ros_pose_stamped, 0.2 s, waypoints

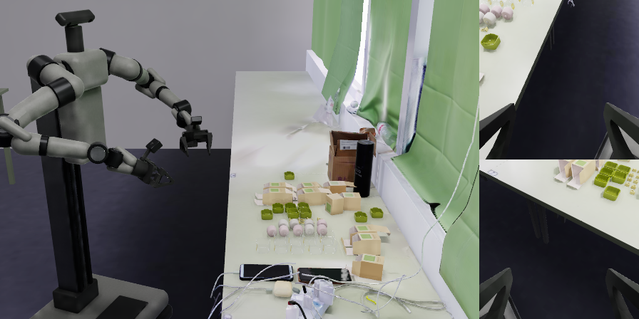R 448 -132 171, 49 71 -50, 82 -57 -1, 84. L 449 131 172, 50 -71 -50, -82 -58 0, 79. Base. Camera 1283 -1598 844, -34 88 -34, 93 36 0
right_pose: {position: {x: 0.4481, y: -0.1324, z: 0.1705}, orientation: {x: -0.769, y: -0.398, z: -0.443, w: 0.234}}
right_gripper: {position: 0.0842}
left_pose: {position: {x: 0.4490, y: 0.1310, z: 0.1720}, orientation: {x: 0.768, y: -0.399, z: 0.446, w: 0.229}}
left_gripper: {position: 0.0794}
base: {forward: 0.0000, left: 0.0000, turn_left: 0.000}

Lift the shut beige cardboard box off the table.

right_pose: {position: {x: 0.4482, y: -0.1326, z: 0.1706}, orientation: {x: -0.769, y: -0.398, z: -0.443, w: 0.233}}
right_gripper: {position: 0.0841}
left_gripper: {position: 0.0793}
base: {forward: 0.0095, left: 0.0000, turn_left: 0.000}
